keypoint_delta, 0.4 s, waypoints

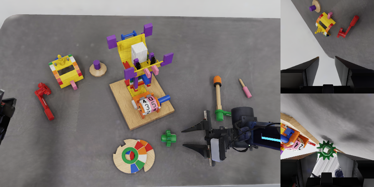R 163 661 224, -89 44 13, 11 48 -87, 40. L -310 473 236, 1 58 81, -49 71 -51, 31. Camera 700, 2 86 51, 100 -2 0

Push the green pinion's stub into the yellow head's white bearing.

R495499485508494525498500517 L500500500498503498502497502
